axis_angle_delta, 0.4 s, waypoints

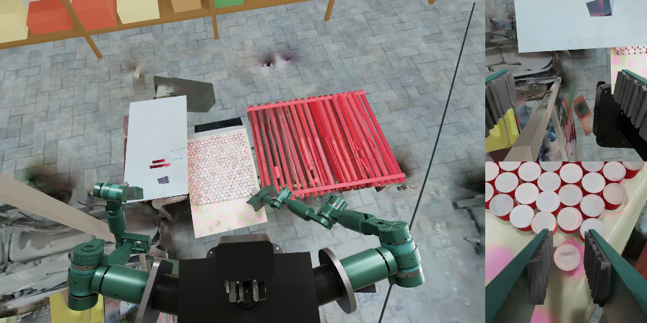R 447 -71 32, 47 31 -83, 60 -80 4, 24. L 352 472 386, 23 2 -97, 3 -100 -1, 80. Camera -49 -5 1576, 41 -1 -91, -6 -100 -2

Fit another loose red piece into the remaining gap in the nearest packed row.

right position: -1.6 -0.9 0.0; rotation: 0.89 -0.41 -0.19 0.5; gripper: 1.5
left rotation: 0.84 0.32 0.43 0.1
